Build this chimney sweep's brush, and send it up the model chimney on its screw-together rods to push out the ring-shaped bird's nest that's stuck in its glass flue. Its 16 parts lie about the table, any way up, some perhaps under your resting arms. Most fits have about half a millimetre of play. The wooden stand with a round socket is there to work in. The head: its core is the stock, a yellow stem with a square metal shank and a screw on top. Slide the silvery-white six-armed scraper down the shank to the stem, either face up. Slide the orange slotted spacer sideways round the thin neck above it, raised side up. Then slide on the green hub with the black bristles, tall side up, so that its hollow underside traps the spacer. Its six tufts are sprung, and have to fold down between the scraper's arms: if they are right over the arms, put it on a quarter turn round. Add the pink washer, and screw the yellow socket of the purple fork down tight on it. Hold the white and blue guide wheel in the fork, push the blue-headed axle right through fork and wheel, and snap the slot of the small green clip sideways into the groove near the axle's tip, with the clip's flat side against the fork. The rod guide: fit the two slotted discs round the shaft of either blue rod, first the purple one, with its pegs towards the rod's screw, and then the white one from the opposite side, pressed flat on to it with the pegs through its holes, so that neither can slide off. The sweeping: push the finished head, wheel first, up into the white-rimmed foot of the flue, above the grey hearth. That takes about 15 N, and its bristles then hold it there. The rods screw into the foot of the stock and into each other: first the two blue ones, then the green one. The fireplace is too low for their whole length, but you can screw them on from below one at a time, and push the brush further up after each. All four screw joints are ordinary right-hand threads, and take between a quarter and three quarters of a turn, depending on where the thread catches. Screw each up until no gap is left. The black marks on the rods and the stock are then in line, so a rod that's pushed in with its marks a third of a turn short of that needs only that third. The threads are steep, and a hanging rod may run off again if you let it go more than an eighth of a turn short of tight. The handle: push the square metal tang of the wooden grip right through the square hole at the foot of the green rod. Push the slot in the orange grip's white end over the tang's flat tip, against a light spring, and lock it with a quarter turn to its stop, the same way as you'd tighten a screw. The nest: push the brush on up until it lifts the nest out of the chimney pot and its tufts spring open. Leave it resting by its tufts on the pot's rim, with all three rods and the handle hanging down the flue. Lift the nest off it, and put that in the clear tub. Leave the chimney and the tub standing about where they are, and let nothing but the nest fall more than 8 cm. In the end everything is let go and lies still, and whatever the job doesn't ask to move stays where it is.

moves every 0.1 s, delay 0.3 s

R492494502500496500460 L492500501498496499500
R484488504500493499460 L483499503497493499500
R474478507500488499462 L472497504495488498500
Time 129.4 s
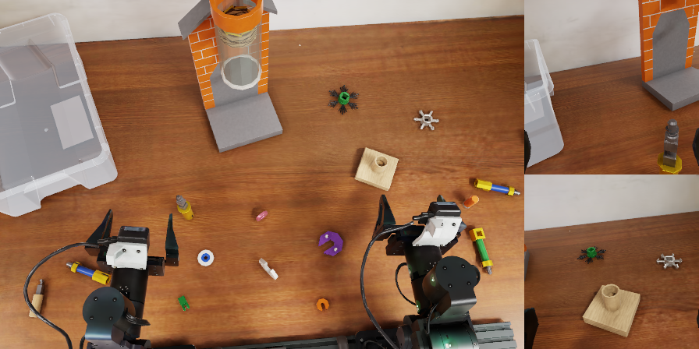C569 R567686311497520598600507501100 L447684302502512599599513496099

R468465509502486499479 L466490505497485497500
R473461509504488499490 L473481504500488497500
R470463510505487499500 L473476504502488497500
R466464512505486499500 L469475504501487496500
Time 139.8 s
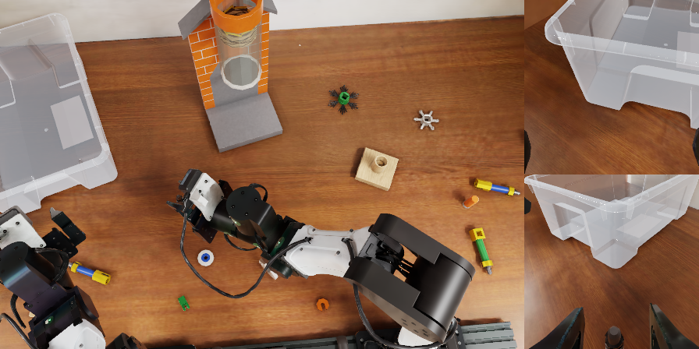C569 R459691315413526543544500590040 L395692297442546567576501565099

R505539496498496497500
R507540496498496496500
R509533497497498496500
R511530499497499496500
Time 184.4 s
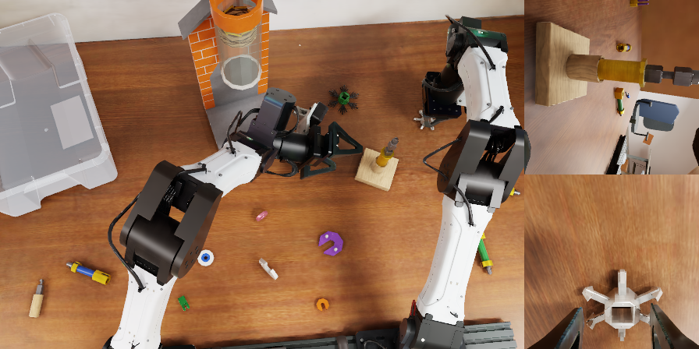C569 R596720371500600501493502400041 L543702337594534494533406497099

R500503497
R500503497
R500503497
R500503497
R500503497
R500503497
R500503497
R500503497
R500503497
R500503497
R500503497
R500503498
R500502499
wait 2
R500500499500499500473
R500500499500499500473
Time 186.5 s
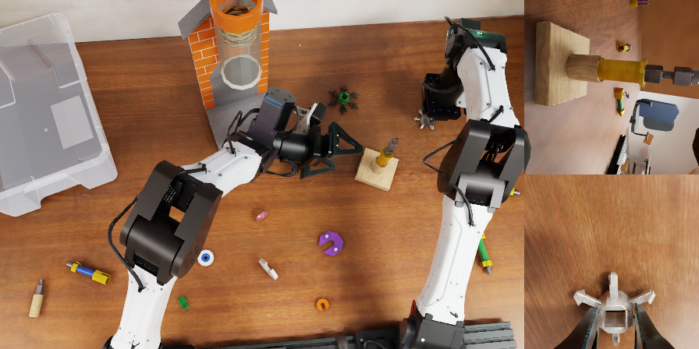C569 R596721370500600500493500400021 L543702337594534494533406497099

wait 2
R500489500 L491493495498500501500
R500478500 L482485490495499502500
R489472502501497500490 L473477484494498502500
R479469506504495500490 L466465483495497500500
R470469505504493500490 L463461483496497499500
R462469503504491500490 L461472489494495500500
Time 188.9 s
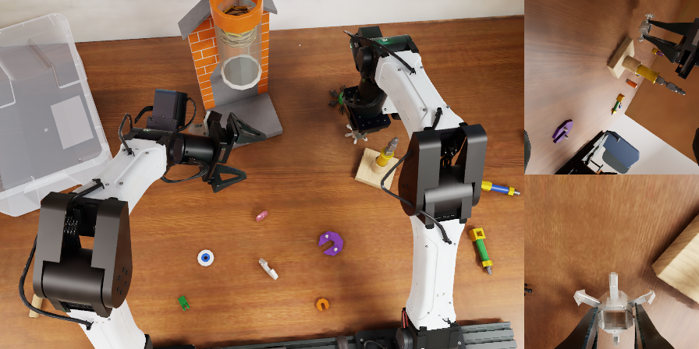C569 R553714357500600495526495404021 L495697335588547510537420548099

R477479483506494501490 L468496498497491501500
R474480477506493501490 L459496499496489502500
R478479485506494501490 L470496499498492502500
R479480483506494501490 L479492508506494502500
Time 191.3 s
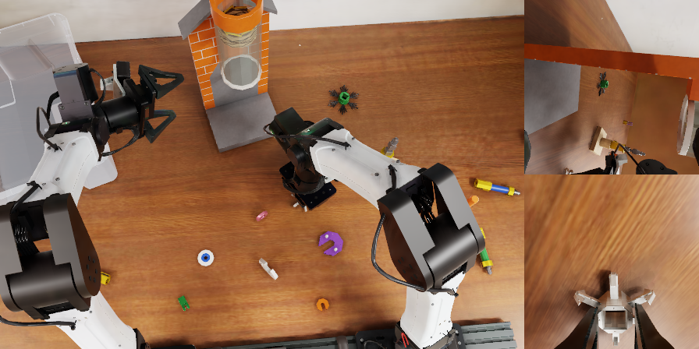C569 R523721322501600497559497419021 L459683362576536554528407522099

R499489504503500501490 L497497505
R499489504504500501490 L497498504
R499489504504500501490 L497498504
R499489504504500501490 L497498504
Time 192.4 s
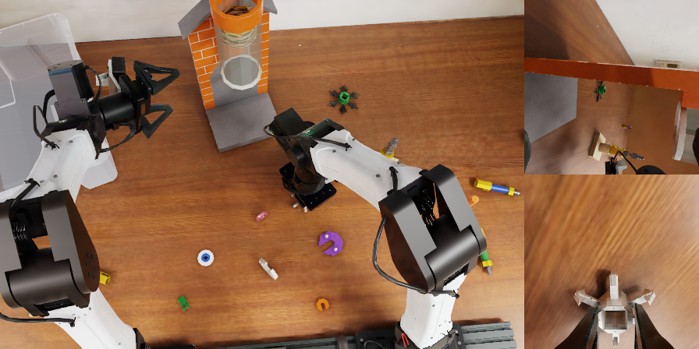C569 R523720322500600498559498419021 L457682364576534556528406520099

R501497503
R501497503
R501497503
R501497503
R501497503
R501497503
R501497503
R501498503
R500498502
R500498502
R500498502
R500498502
R500499501
R499499501
R499499501
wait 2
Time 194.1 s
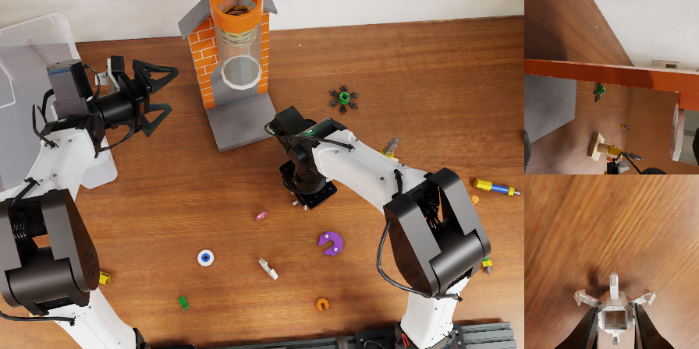C569 R523719323500600500559500419021 L457682364576534556527406519099

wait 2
R500501502501501499490
R501504502
R502506502
R502508502501502499490
R503508499
R503508497
R504508495
R503508495
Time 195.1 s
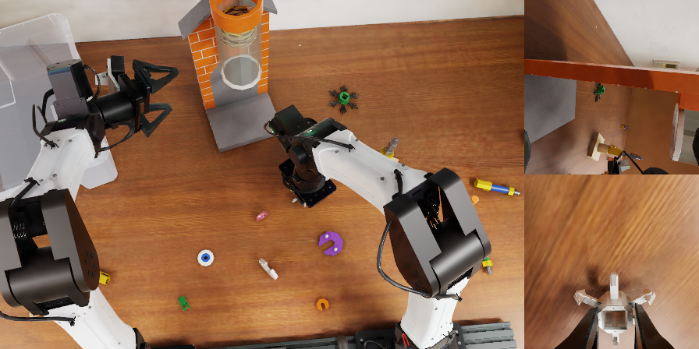C569 R523719324499600503559503419021 L457682364576534556527406519099

R503508495
R503508495
R503508495
R503508495
R503507496
R503506497
R502505498
R501504498
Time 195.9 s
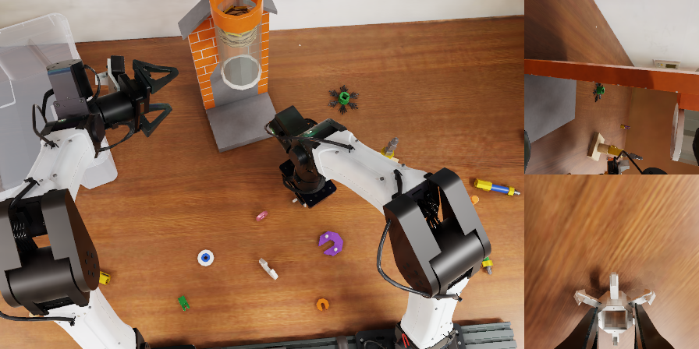C569 R523719324500600503558502418021 L457682364576534556527406519099

R501504498
R501504498
R501504498
R501504498
R501504499
R501503499
R500503499
R500503499
R501503499
R501503499
R501503499
R500503499
R500503499
R500503499
R501503500
R501503500499500500532
R500503499499500500532
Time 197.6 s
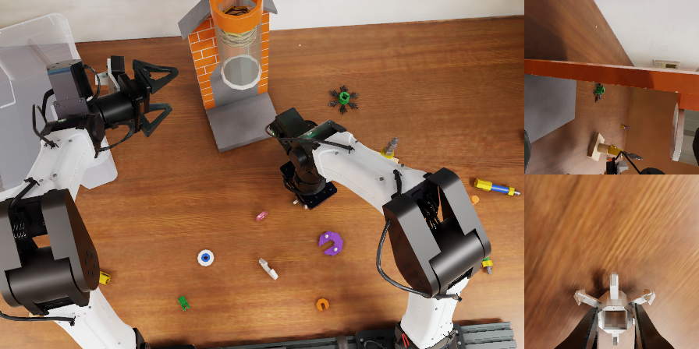C569 R523720323500600502557502418021 L457682364576534556527406519099

R500503499499500500518
R500503499
R500503499
R500503498
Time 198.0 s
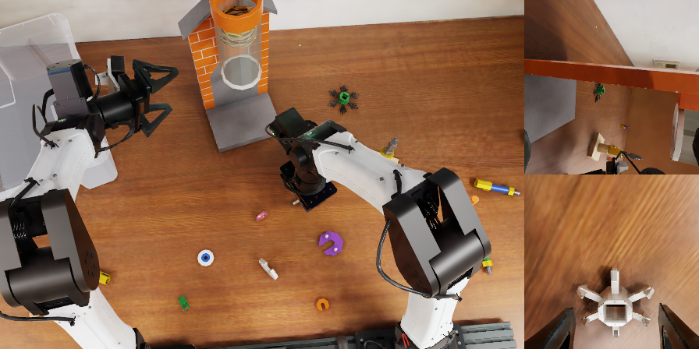C569 R523720324500600502557502418051 L457682364576534556527406519099

R500502499
R500502499
R500502499
R500502499
R500502499
R500502499
R500502499
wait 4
R499502500500499500487
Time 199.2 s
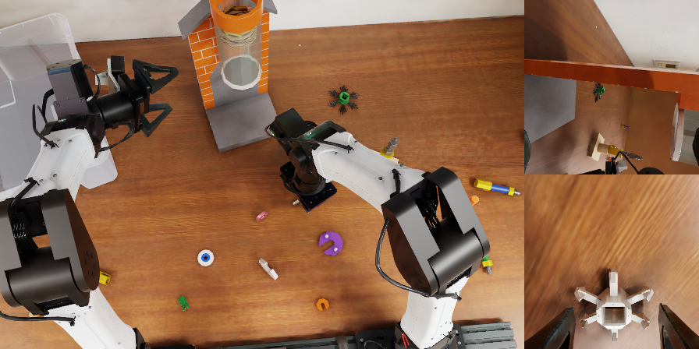C569 R523720323501600502557501418051 L457682364576534556527406519099

R498503500499499500487
R498505500499499500493
R497505501
R496502502
R497501501
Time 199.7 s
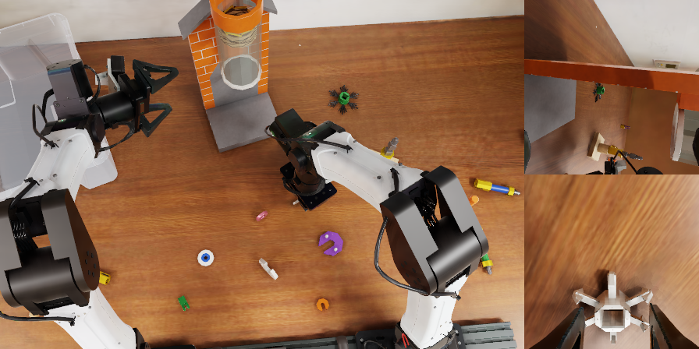C569 R524721323501600501557500418039 L457682364576534556527406519099

R497500501
R497500501
R497500502
R498500502
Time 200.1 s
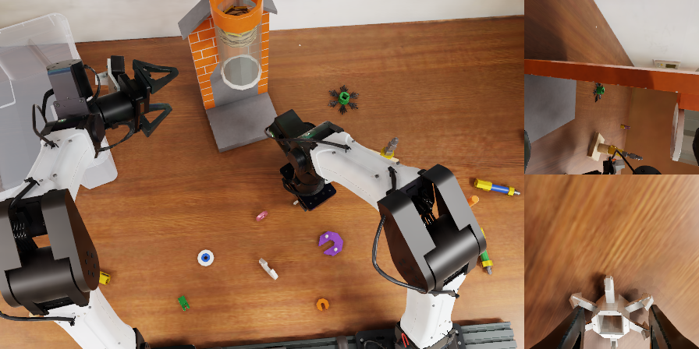C569 R524722323501600501557500418039 L457682364576534556527406519099

R497500502
R497500501
R497500501
R497500502
R498501502
R498500501
R497500501
R497500501500499501495
R497500501500499501495
R497501501500499501495
R497501501500499501509
R497501501
R497501501
R497501501
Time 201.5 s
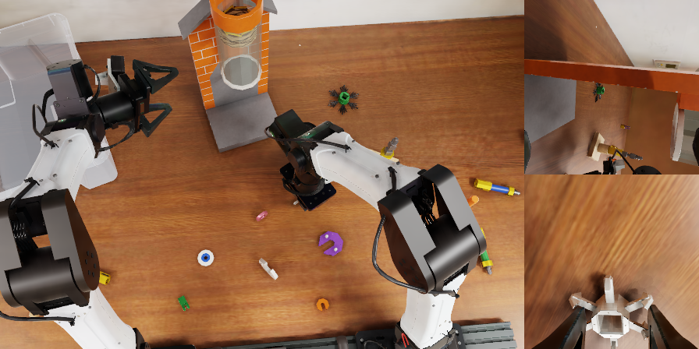C569 R524722323501600501557500418038 L457682364576534556527406519099

R497501501
R497501501
R497501501
R497501501
R497501501
R497501501
R497501501
R497501501
R497501501
R497501501
R497501501
R495500501499500501514
R493500501499502501500
R493499502499502501496
R493495504501502502495
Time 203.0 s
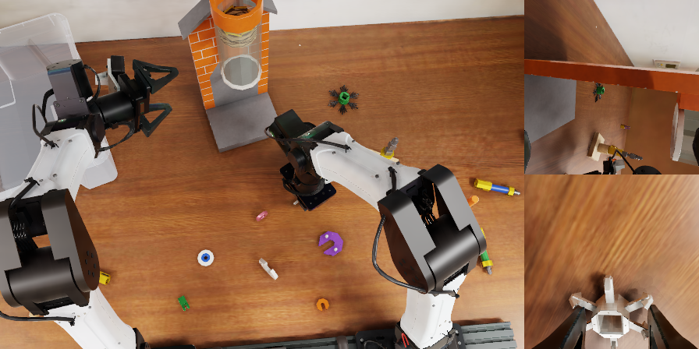C569 R524722323501600501557500418041 L457682364576534556527406519099

R493494505
R493494506502499502500
R493494506
R494494505
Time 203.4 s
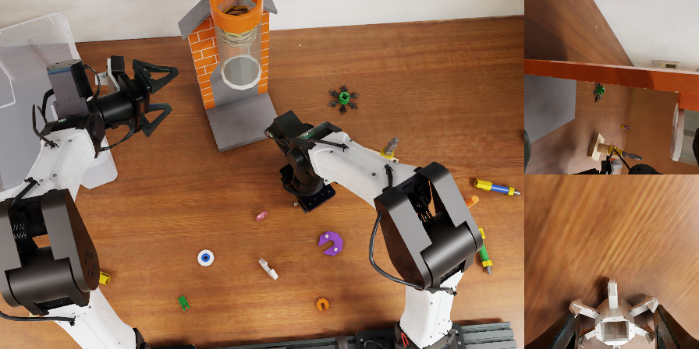C569 R524723323502600499556498417045 L457682364576534556527406519099

R494494505
R494494505
R494494505
R494495505
R494495505
R494495505
R494495504
R494495504
R494495504
R494495504
R494495504
R495496504
R496497502
R498498501
hold
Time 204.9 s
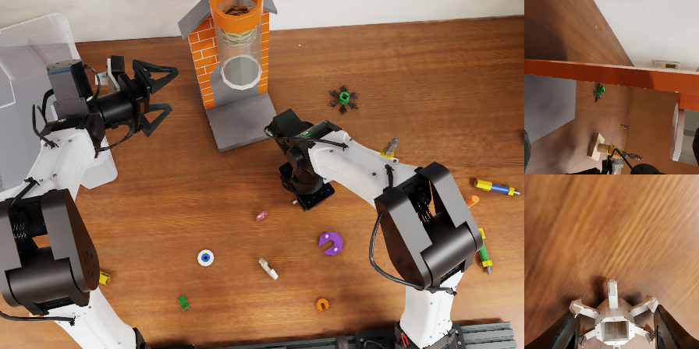C569 R523723324501600500556500417046 L457682364576534556527406519099

hold
R499496500
R499494500
R500491499
R499489499
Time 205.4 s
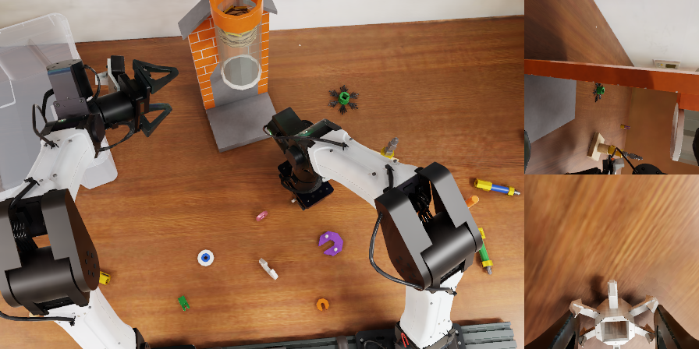C569 R522722324501600501556500417046 L457682364576534556527406519099

R497491499501496501495
R494492499501493501495
R495493499501494501495
R497493500502496501509
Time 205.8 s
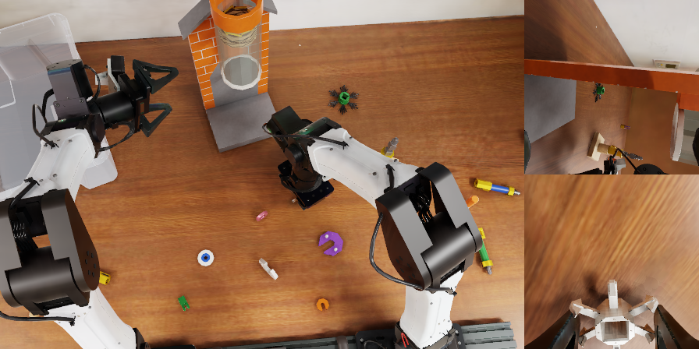C569 R522721324501600500556499417046 L457682364576534556527406519099

R499494501
R500494501
R500494501
R500494501
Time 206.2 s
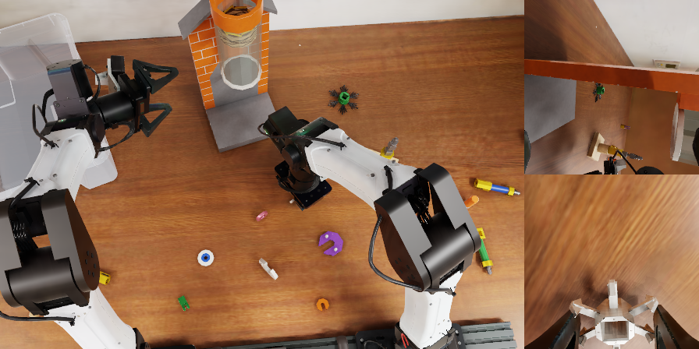C569 R521721324501600500560499420045 L457682364576534556527406519099

R500494501
R500494501
R500495501
R500495501
R500496500
R501498500
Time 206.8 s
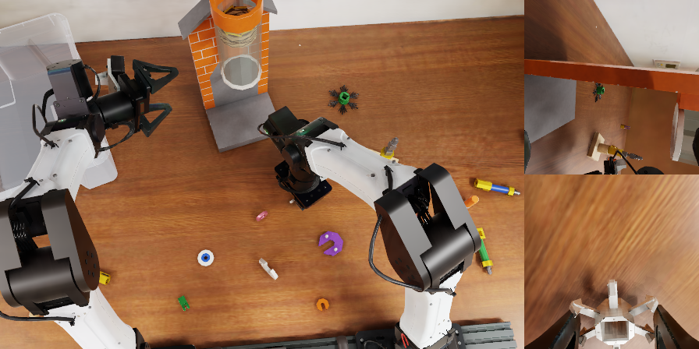C569 R521720324501600500560499420045 L457682364576534556527406519099

R501498500
R501498499
R501498499
R501498499
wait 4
R501502498
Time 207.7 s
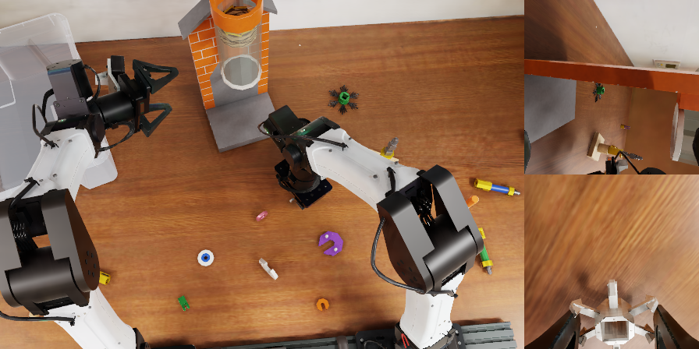C569 R521719324500600501561501421045 L457682364576534556527406519099

R502502498
R502502498
R502505498
R502507498
R502510498
R502512498
R502511498
R503510497
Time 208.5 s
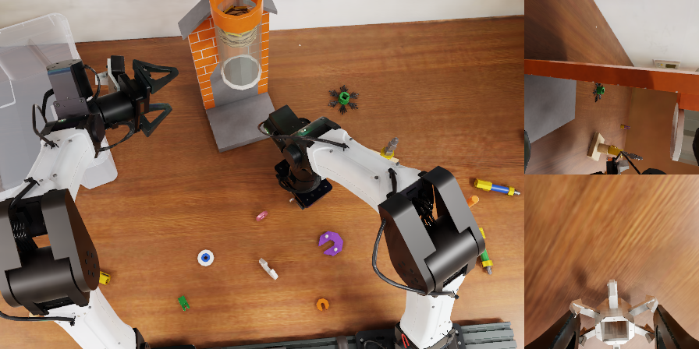C569 R521719324500600501561501421045 L457682364576534556527406519099

R502509498
R502508498
R502508498
R502508498
